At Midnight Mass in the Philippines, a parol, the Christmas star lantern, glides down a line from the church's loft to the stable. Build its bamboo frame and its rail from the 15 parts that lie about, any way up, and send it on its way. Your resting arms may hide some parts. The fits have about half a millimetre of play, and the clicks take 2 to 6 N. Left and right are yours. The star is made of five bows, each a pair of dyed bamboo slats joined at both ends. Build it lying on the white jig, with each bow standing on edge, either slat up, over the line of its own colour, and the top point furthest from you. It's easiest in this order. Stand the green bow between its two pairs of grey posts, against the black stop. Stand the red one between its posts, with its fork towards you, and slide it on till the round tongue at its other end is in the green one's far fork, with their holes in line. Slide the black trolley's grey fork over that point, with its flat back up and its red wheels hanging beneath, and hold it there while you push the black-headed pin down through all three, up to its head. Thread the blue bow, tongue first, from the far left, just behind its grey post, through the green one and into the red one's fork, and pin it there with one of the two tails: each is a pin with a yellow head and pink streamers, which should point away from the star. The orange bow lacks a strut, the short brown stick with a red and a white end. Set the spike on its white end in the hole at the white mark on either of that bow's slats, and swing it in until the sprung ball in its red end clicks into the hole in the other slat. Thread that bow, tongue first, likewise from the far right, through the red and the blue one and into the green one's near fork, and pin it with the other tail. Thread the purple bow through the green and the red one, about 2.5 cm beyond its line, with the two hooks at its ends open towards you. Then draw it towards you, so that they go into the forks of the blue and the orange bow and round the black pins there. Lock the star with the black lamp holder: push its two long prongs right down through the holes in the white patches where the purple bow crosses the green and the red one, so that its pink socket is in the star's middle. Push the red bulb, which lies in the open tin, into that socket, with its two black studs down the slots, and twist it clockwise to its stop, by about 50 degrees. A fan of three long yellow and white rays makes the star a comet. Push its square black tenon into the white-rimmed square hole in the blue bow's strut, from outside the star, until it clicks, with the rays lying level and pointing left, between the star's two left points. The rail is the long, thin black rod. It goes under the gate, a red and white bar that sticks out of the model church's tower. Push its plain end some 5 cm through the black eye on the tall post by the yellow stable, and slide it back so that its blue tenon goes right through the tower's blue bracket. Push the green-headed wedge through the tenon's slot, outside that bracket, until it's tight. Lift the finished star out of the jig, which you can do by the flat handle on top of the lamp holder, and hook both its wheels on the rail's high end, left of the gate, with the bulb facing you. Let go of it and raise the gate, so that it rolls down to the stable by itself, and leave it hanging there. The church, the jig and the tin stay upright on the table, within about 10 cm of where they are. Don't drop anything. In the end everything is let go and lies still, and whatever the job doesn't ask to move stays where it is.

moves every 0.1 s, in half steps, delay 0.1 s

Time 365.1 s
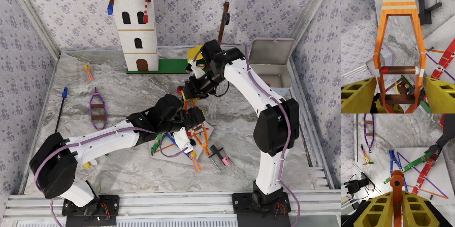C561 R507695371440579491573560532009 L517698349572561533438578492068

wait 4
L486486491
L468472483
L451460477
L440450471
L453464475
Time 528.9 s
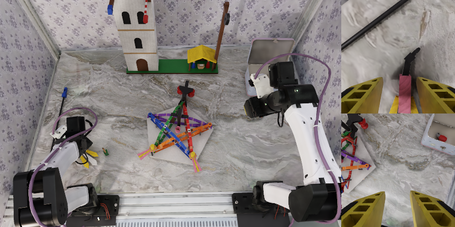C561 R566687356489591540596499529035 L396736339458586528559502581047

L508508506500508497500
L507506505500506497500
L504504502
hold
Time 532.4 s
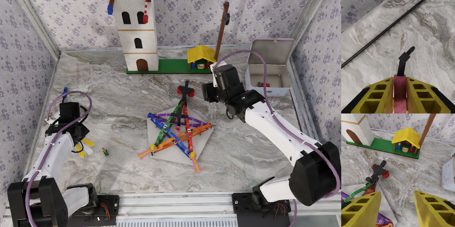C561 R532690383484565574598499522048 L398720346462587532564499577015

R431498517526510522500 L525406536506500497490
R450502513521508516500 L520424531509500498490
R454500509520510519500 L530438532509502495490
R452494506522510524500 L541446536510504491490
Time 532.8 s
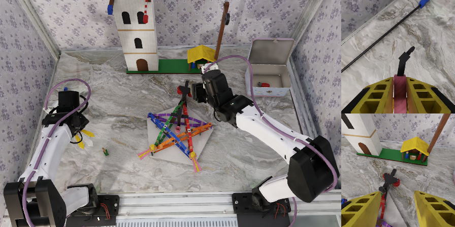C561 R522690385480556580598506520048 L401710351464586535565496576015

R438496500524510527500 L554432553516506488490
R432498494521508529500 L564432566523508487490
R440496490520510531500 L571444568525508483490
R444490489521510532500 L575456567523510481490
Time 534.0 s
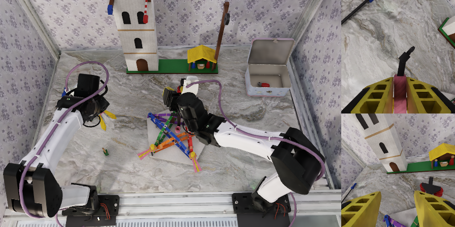C561 R496686377467527590590538522048 L426702369489585551575473561015

R473502473508504523500 L574438563529508479490
R480500475507506526500 L577436557528508477490
R483498470507506529500 L584434556528508474490
R475502461507504531500 L601430559531512472490
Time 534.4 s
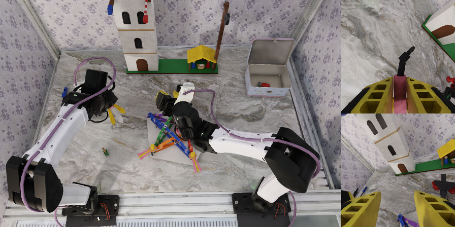C561 R490685372464519591584548523048 L436699374499583556576464555015

R482508468505502523500 L581436553527510476490
R489506470505504526500 L583434549527510476490
R490502466504504528500 L589428549527510473490
R485504460503502530500 L601426548528512471490
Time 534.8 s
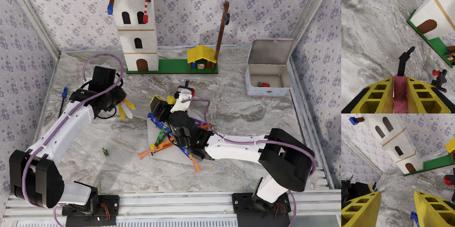C561 R485684367461512591577558525048 L446697378508580560576456548015

R487506465502502523500 L587430545525510474490
R497506473501504521500 L576432539524508476490
R502508476501504518500 L569434534522506477490
R502512476501502516500 L569434531522506477490
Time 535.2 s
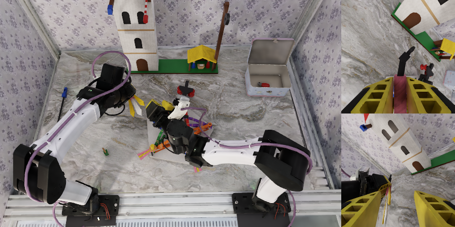C561 R482683362459506591569567526048 L455694380517577562575449542015

R501516477501502513500 L565434530521506478490
R502516482501502510500 L558436531519506480490
R504516483500502508500 L551438529519504480490
R505516485500502506500 L550440528519504482490
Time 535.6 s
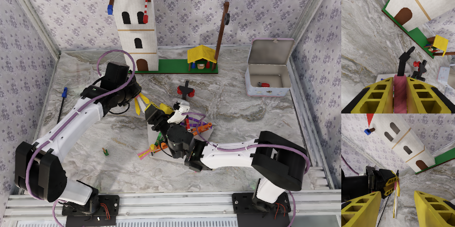C561 R481682359458503591564572527048 L461693381523575562574445539015

R505516485498502504500 L550440525519504482490
R503520486500502503500 L550440525519504482490
R503522486500500503500 L548440526519504482490
R506522489 L541440524518502484490
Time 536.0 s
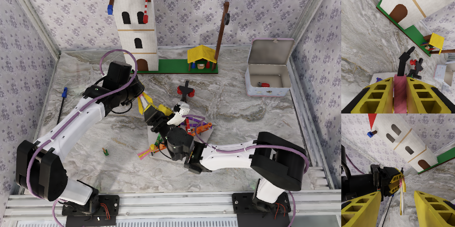C561 R480682358458501591561575527048 L464692381526574563573443537015

R507522490 L536442524519502485490
R507518493 L533444524518500487490
R507520493 L530444524518500487490
R506522495 L529446522518500487490
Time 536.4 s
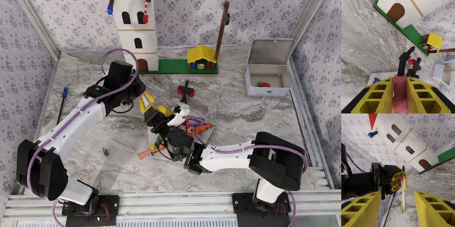C561 R480682357458500591560576528048 L465692382527573563573442536015

R506522495 L529446522518500487490
R504518496 L526452519515500489490
R503510497 L515468513509500492490
R501504499 L507486507
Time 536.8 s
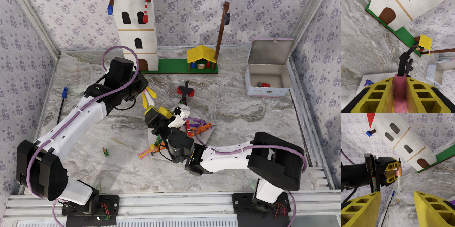C561 R481684357458501591561575527048 L468685384531567568570436532015

hold
L499506499
L499504499
hold
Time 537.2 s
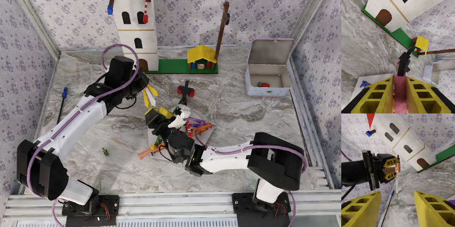C561 R481684357458501591561575527048 L469685385531566568569435532015

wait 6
R492502515499500499500
R485502528
R480498532497498497500
R479486536
R483480537
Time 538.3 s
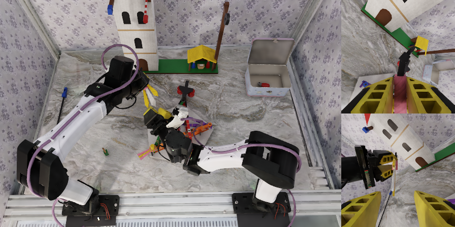C561 R479686359459502591562574526048 L469685385531566568569435532015

R482486533
R483496526
R483496523499498499500
R486494526
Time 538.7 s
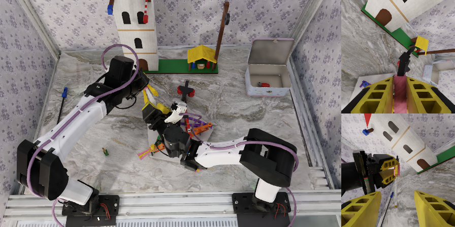C561 R478685362459502591562574526048 L469685385531566568569435532015

R488490528
R489486529499500501500
R489486524
R489490518
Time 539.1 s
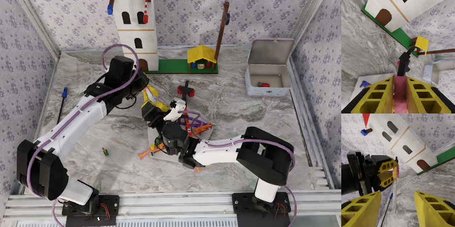C561 R477685364460501592561575526048 L469685385531566568569435532015

R492494515
R492494515
R494494514
R492494512
R493496510
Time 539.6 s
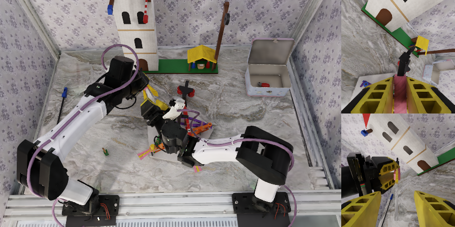C561 R477684366460501592562575526048 L469685385531567568569435532015

R494498505
R497502503
hold
hold
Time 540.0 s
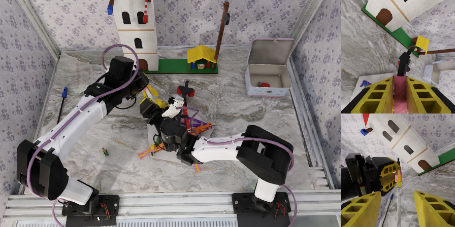C561 R476684366459503591562574526048 L469685384531567568569436532015

hold
hold
hold
R500498500501500501460
R500498500501500501460
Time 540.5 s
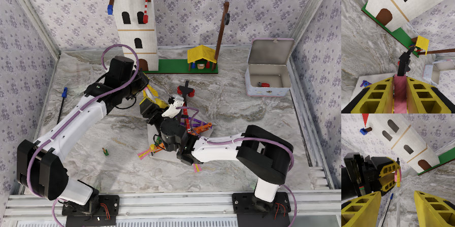C561 R476684366459503591562574525028 L469685384531567568569436532015

R500498500501500501472
R501496499501500501493
R501496499
R501496499
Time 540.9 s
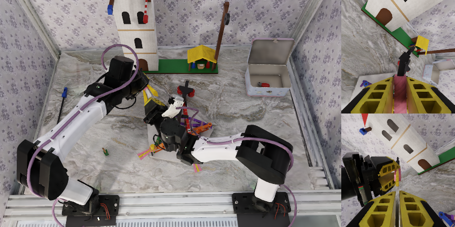C561 R476684366459503591561575525003 L469685384531567567569435532015

R503496500
R503496500
R501496499
R501496499
R501496499
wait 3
L500500500501500501515
L500500500501500501515
L500500500501500501513
hold
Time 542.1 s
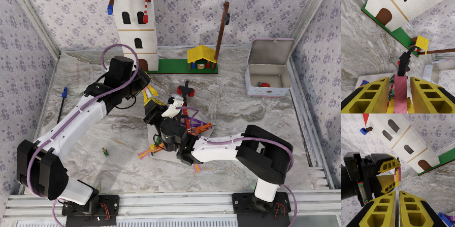C561 R476684366459502591562574526003 L469685385531567567569435532029

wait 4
L492486486
L483472470
L476458454
L473444444
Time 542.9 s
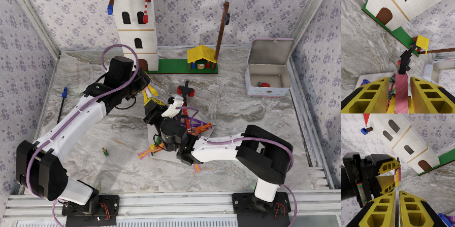C561 R476684366459502591562574526003 L468683382531567567569435532029

L478456455
L484476471
L489490485
L492492491
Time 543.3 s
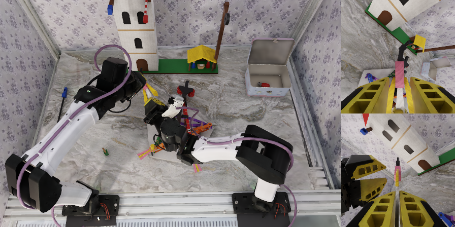C561 R476684366459502591562574526003 L466679378531567567569435532029

L495488494
L496486496
L497484497
L497486497
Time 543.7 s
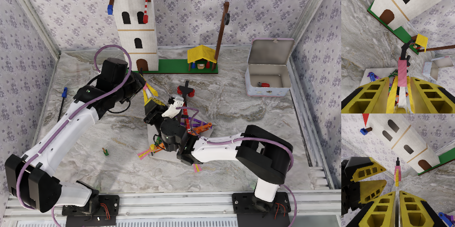C561 R476684366459502591562574526003 L465679377531567567570436532029

L499492499
hold
hold
hold
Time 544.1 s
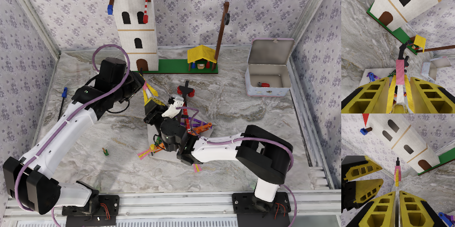C561 R476684366459502591562574526003 L465677377531567568569435532029

hold
R497504497503500486498 L501502501500500500525
R497510494507502469498 L501502501500500500525
R495514491510502455498 L500502503500500500514
R496520490511502444498
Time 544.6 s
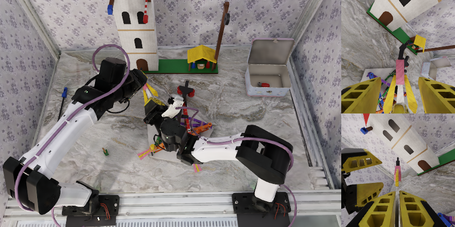C561 R476684366459503591566570527003 L465677377531567568569435532053

R495524488513504437498
R495522486513502434498
R496518487513502434498
R498516489513502434498
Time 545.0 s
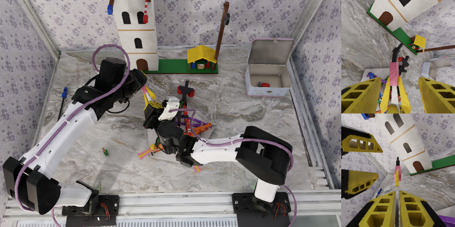C561 R476689364460508591581550531003 L465677377531567568569435532053

R498512489514502433498
R498504489516502434498
R498500489515502437498
R499498490515500437498
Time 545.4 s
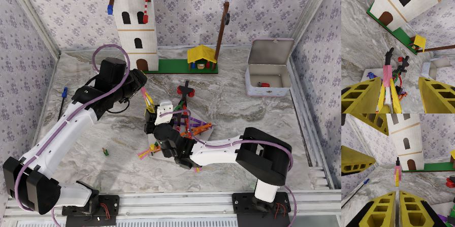C561 R475692362462514592591523534003 L465677377531567568570435532053

R500498489515500437498
R500498489515500437498
R502496487515500437498
R502494487515498437498
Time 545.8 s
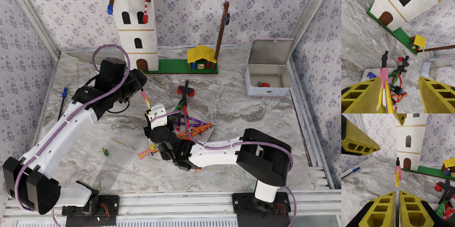C561 R475695360465519592593496536003 L465677377531567568570435532053

R503494489515498437498
R503492489515498437498
R505492487515498437498
R505492487515498437498
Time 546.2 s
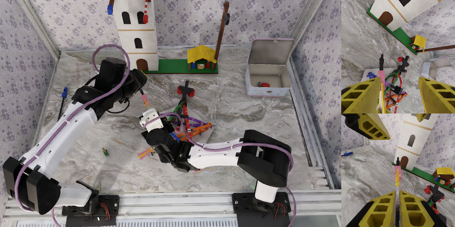C561 R476696358468523592587469538003 L465677377531567568570435532053

R508490488515496437498
R508490488515496437498
R508488488515496437498 L512516495490506509500
R508486488515496437498 L522530488481510518500
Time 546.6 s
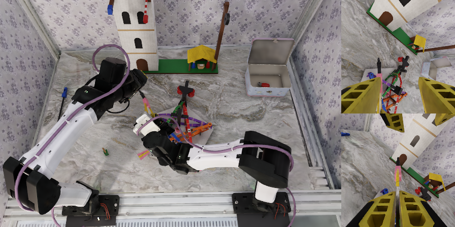C561 R476698356470526592574445539003 L465678377531567568570436532053

R509486486515496437498 L528540480472516526500
R509486486515496437498 L527548464466518531500
R509486486514494438498 L519552453463518537500
R510484488515494440498 L512554448462518538500
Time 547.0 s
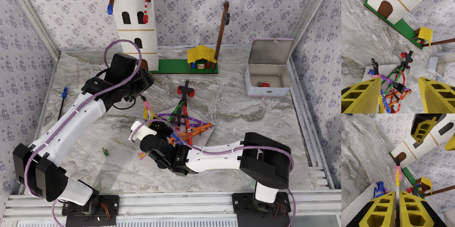C561 R477699354473528592554425539003 L472682377529577557579447532053

R512484486515494440498 L507554442461518541500
R512482486517494438498 L502554441461518541500
R512482486515494440498 L498550436463520542500
R512480489515494443498 L494544437464518541500
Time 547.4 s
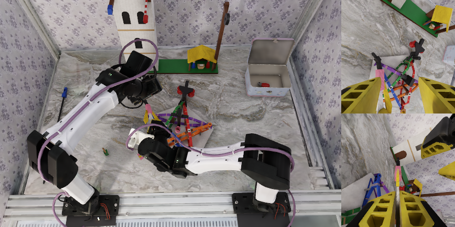C561 R478700351476530592531412537003 L476688372521588543589464529053

R512478492513496452498 L487536444469514534500
R510478493512498459498 L482530448472512531500
R509476495510498464498 L479526451475510529500
R507476493510500466498 L484522453476510527500
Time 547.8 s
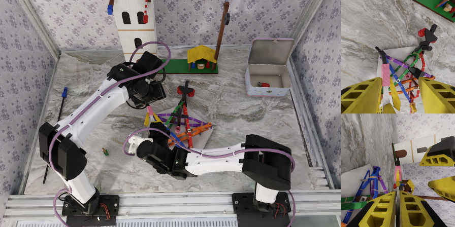C561 R479700350478531593512407534003 L477691369514593533594477526053

R507476493510500469498 L485522454478510526500
R507476493508500473498 L485520457479508525500
R509478492510498464498 L482516462484506521500
R510478491512496454498 L480512467487504518500
